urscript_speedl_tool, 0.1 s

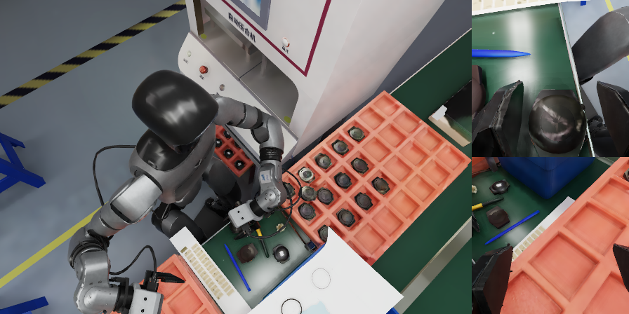R -132 718 -41, 81 57 -9, -13 2 -99, 80. L -12 873 148, -66 64 -39, -51 -1 86, 58. Camera 890, 0 92 40, 100 0 0

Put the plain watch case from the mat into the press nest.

speedl(in_tool([0.000, 0.000, 0.000, 0.00, 0.00, 0.00]), a=5) # right
rq_move(0) # right
speedl(in_tool([0.009, -0.002, -0.008, 0.00, 0.00, 0.00]), a=5) # left
rq_move(68) # left
